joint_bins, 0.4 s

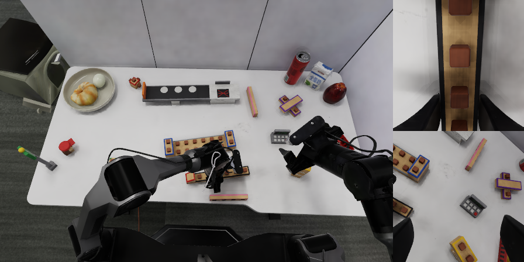R joints 13 55 -56 3 58 -32, 244 -237 289, 59 20 -78, 61 -74 28, 77. L joints -58 122 -82 2 53 21, 218 -40 24, 1 -1 -100, -98 -18 0, 31. Camera 2 0 859, 42 3 -91, 4 -100 -1

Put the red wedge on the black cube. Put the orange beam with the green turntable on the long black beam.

128 128 128 128 128 128 198 128 128 128 127 129 129 116
